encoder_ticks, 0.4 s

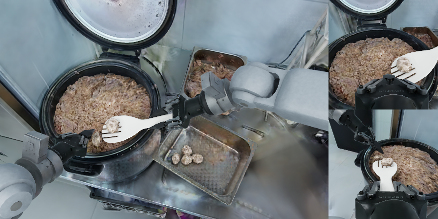R joints -120 -53 79 107 91 -8 -33, 422 62 337, 2 80 -59, 100 -1 3, 33. L joints 151 -15 -118 -142 -107 41 -23, 414 241 305, 73 -30 -62, -38 -93 0, 0. Camera 95 34 951, 51 -1 -86, -2 -100 0
687,1448,2947,3262,3088,1959,1667,33,3771,1875,705,432,835,2520,1785,0

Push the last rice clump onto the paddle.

664,1478,2939,3267,3072,2001,1664,0,3788,1873,689,431,829,2518,1783,0
